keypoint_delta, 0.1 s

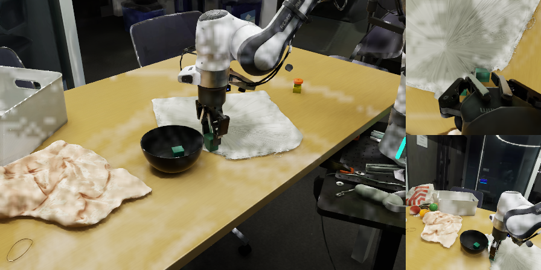R 26 566 940, 1 100 1, 50 0 -87, 56. Camera 606, 0 51 86, 100 0 0

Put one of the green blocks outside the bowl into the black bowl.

R500502500497501503501501495
